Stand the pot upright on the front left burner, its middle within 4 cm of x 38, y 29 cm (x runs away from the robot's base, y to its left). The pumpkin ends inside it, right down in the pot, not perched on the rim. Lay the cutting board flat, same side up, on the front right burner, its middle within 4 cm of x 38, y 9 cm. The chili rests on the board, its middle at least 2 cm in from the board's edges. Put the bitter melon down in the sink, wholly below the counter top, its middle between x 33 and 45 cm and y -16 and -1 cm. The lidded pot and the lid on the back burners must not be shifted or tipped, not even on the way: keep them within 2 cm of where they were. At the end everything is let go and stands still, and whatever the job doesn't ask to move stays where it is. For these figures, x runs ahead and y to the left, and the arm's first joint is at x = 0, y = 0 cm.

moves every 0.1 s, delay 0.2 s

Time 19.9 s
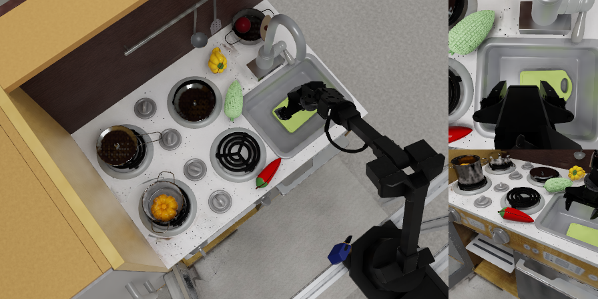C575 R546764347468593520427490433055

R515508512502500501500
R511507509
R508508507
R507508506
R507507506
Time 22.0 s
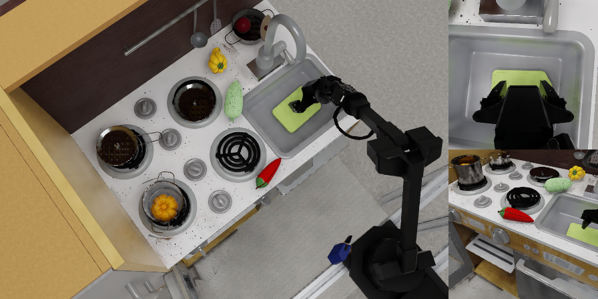C575 R554773354467592522428490431055

R501508501
R502516501
R501518499
R499517497
R492509492
R485505487
R480501484
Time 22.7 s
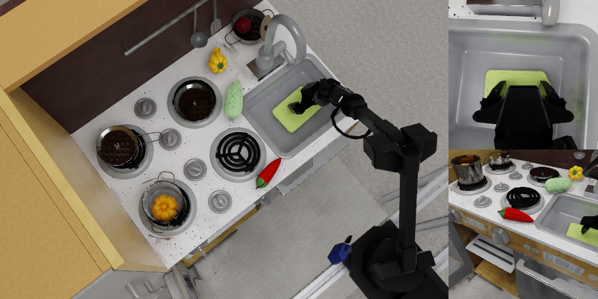C575 R554779355466591524427491432055

R477501481
R474502479498497500500
R475501479498498500500
R483491484
R489481488
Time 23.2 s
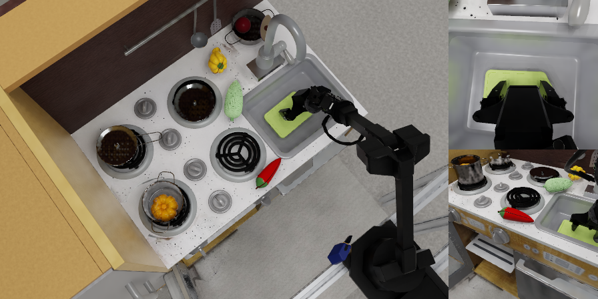C575 R546779349467591525427492432055

R502485499500499498500
R509487511503500497500
R511492510
R510496510502502499467
R512499510502502498467
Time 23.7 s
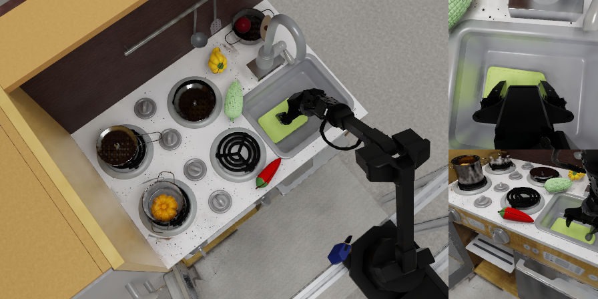C575 R547775349470592524428495431048

R510500508501502498480
R508500507
R507501506501501499500
R507501505
R507503504501501498500
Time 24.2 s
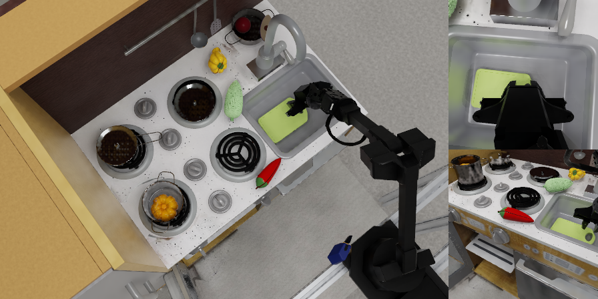C575 R551774353472592528427498432022

R507502505
R504502503
R502501501
hold
hold
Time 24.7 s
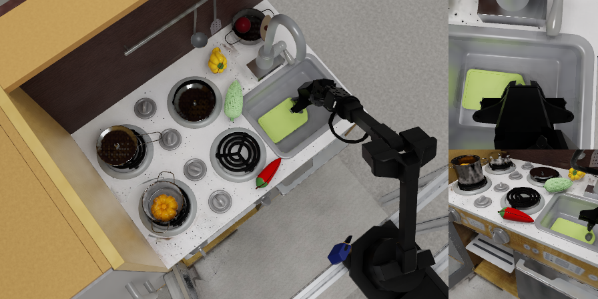C575 R553775355473592529426500432022

hold
R503507498500506500500
R507513497500511500500
R504516496499506500500
R501519495
R500512497499501500477
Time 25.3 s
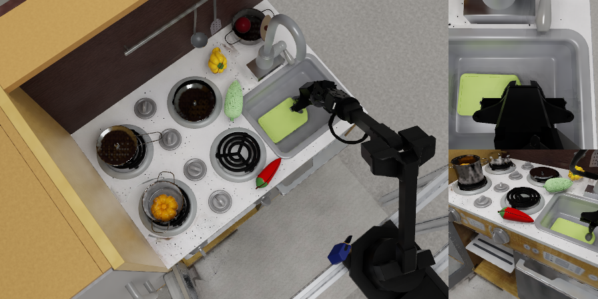C575 R554779355476592532420500440022

R500506497499500499477
R500502498500500499490
R500502499500499500490
R499502499500499500490
R499491498
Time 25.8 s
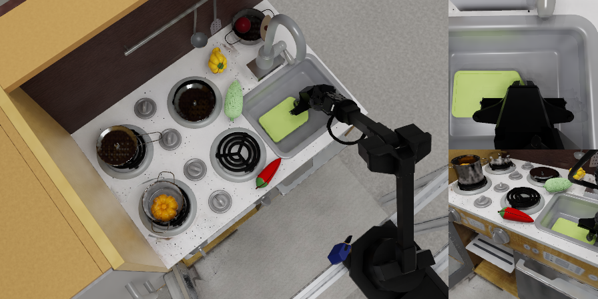C575 R555781355476592532419500441010

R499479499
R500473499
R499470501
R498479501
R499490501
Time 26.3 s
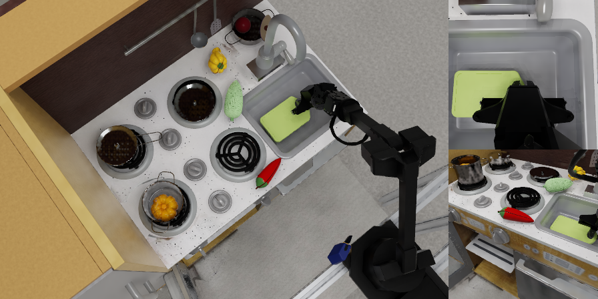C575 R555773354477592531420500440010

R500497499
R500498498
R499497499
R500497499
R500498499
hold
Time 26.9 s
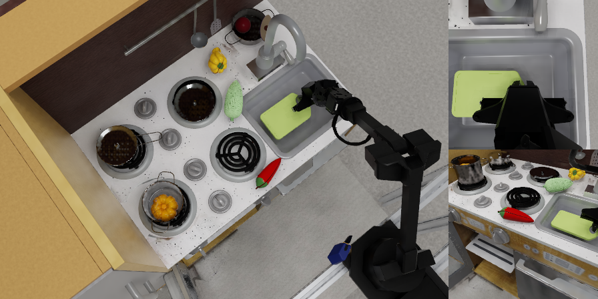C575 R555772354477592531420500440010

hold
hold
R498482499
R497466498
R488455495
R482453490502499500490
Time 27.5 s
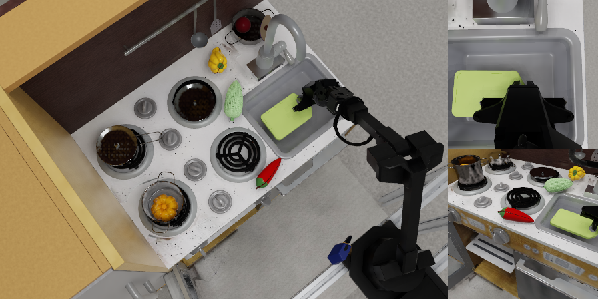C575 R555766353477593530420499440010

R474470483502497500490
R466487478502497501490
R466497475500497500490
R465499476500496500490
R465499476501496500490
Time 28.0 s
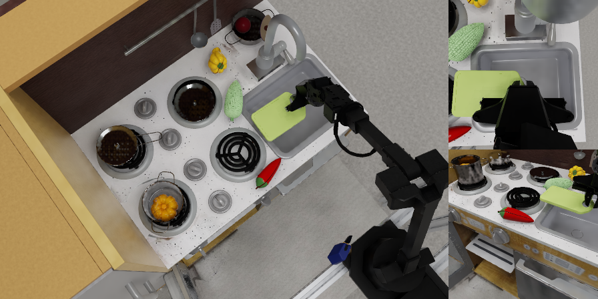C575 R546754345478593530419499441010

R466499476501497500490
R466500475501497500490
R468500477501496501490
R471500480501496501490
R478500484
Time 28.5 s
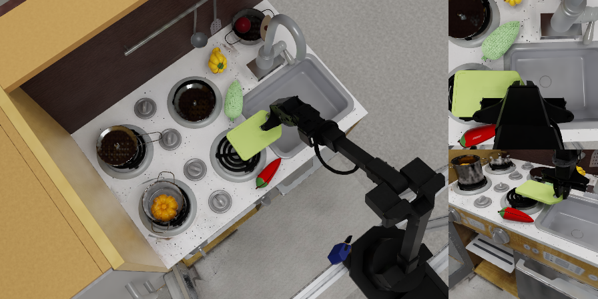C575 R532754335477593530420500440010

R483504487
R486505491
R488507492
R491507493
R494507495
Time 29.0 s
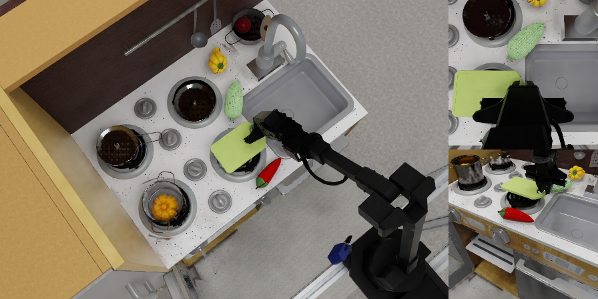C575 R524754330476592531420500439010

R496510497
R498511498
R498511498
R498510498
R498506498500499499514
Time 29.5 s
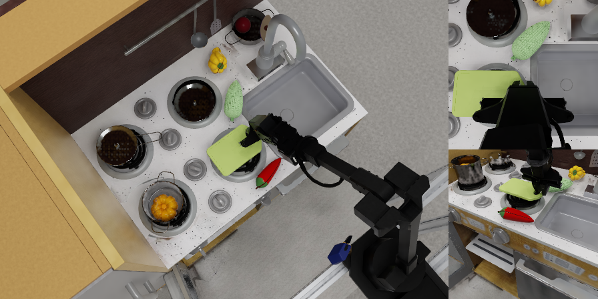C575 R523757329475592532421500439010

R499504498500499499507
R498503499
R498503498
R498503499
R499502499
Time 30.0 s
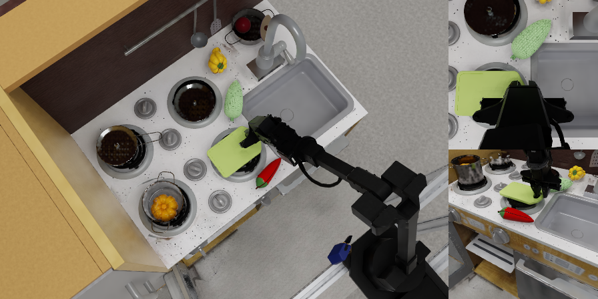C575 R523758329476592531421500439017

hold
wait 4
R500487498
R501473497
R502478495497506501500
R501482495497511503500
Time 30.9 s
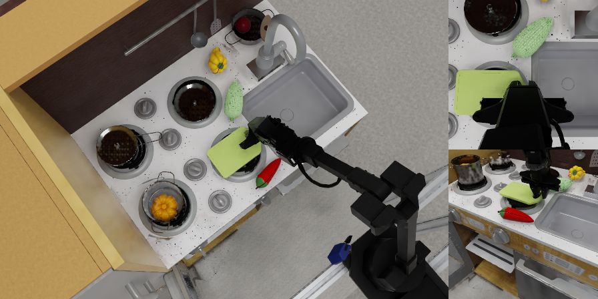C575 R524757328478593530421501438017

R503491493496515503522
R504494492495516503522
R505497489495516502512
R505498489495517502500
R505499488494516502500
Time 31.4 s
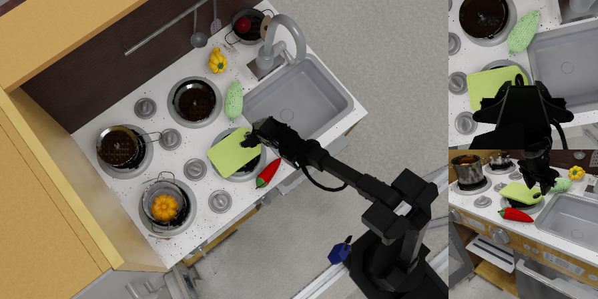C575 R525753324481594528408492463038

R505499488494516502500
R505498489494516502500
R505498489495516503500
R505498489495517503500
R505498488494517502500
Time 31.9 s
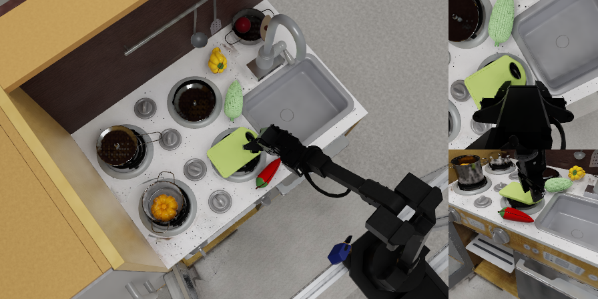C575 R528754318486596522401487496038

R505498488494517503500
R505499488494517503500
R506499489494517502500
R505499489494517503500
R505498489494515503500
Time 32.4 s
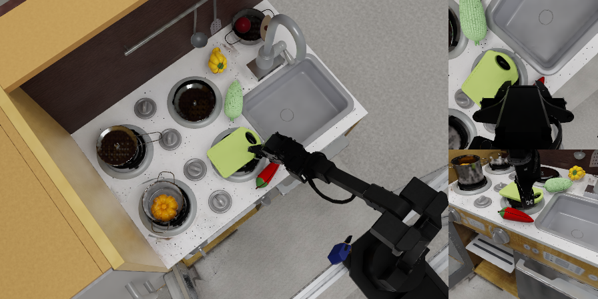C575 R531755313488598516405484529038

R504498491495513502500
R503498493496511502500
R503498493496510502500
R503498492496511502500
R503498493496512502500
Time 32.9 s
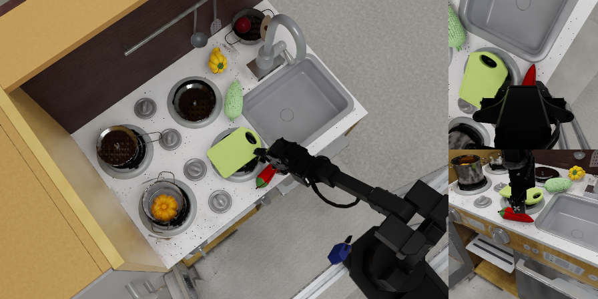C575 R533756309488599511414485549038

R503498495498508501500
R502498497499503500500
R500497499
R500497500
R499497500
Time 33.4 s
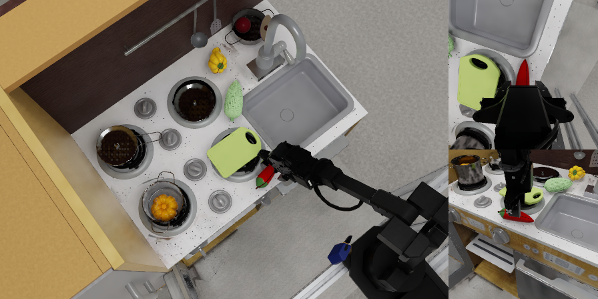C575 R534756307489599509419486557038

R499497500
R500497499
R499498501
hold
hold
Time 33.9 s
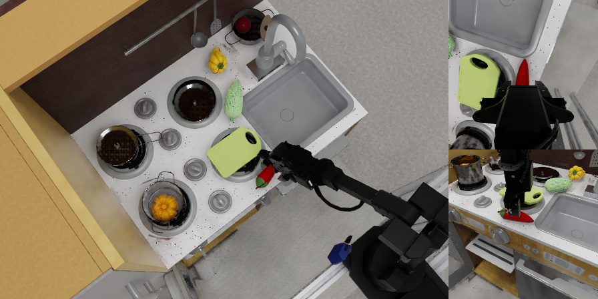C575 R534755307489599509419486557038

hold
R496507495
R491513492
R491516493
R495519495
R498519498
R499519500
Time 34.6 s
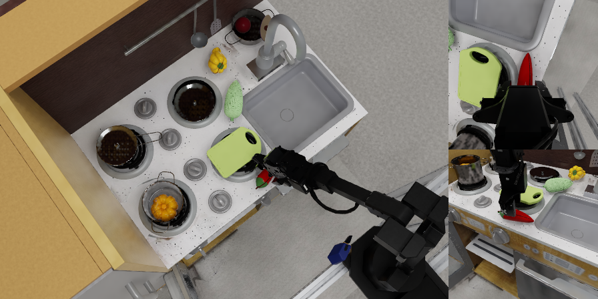C575 R530759305487599510420484557038

R500512500499500499461
R501506499499500500461
R500503500500500500472
R500502501501500500473
R501502500500499500474
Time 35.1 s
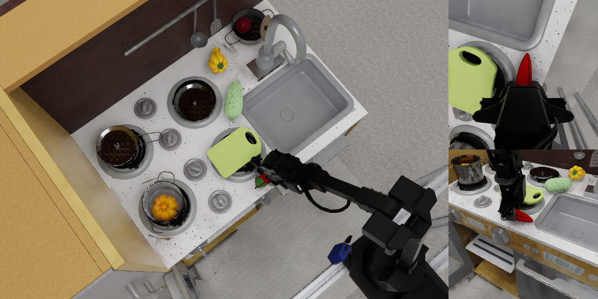C575 R530763305487599509420484558027

R501503500500500500474
R501489500
R502475500
R501469500
R498464503
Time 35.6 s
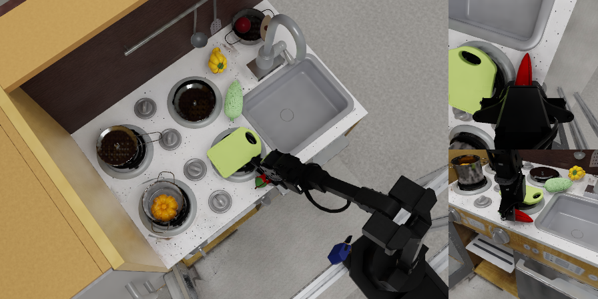C575 R531760304490599506420488558026

R497476504502500502490
R498489504
R499496503
R499496503
R499496502
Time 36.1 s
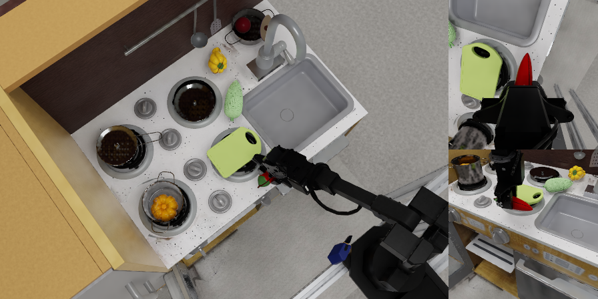C575 R531753304489599507419487558026

R499496502
R500497501
R500498501
hold
hold
hold
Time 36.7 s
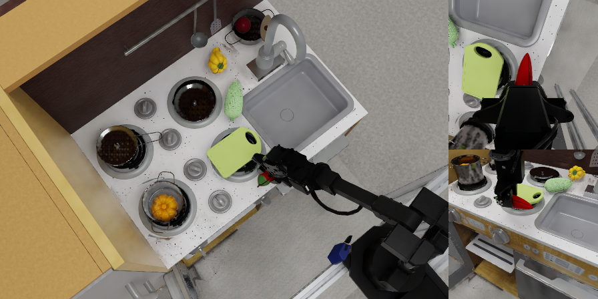C575 R531752304488599508419486557026

R487499508
R474499516
R476500515
R479506511
R476504512
R476504512
R481505508
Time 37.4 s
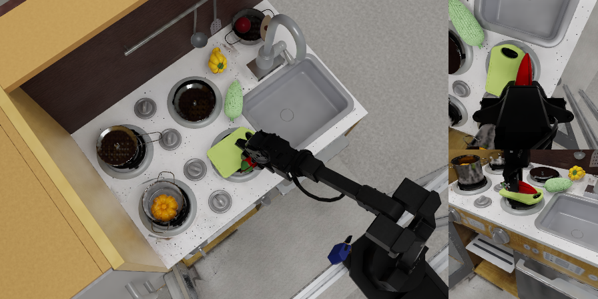C575 R517749313486599509420483558026

R490505503
R493509501
R494512501
R494513502
R495510500
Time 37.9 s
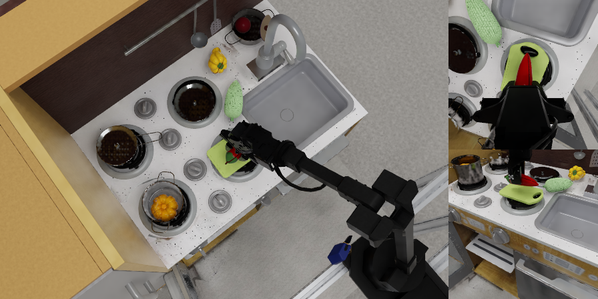C575 R513750316487599509420484558026

R497510499
R498510498
R498511498
R499511499
R499510498
